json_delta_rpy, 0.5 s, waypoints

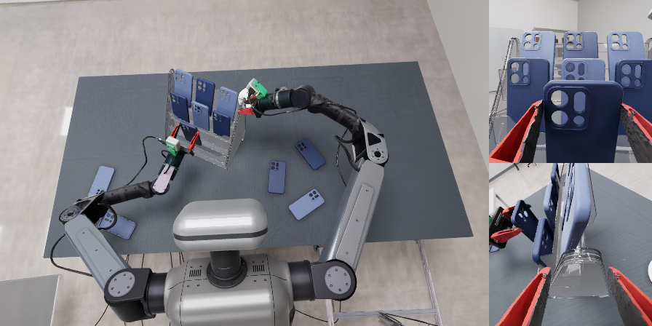R 585 -73 288, 24 80 -55, 83 -46 -31, 51. L 528 141 243, 87 -47 15, -48 -88 -1, 71. Camera 79 -44 1141, 32 -2 -95, -8 -100 -1

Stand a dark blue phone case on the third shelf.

{"right": {"position": {"x": 0.2, "y": -0.2, "z": -0.2}, "rotation": {"roll": -0.1, "pitch": -0.1, "yaw": 0.0}, "grip": 0.38}, "left": {"position": {"x": 23.6, "y": -22.2, "z": -9.1}, "rotation": {"roll": -1.0, "pitch": -1.0, "yaw": -1.0}, "grip": 0.59}}
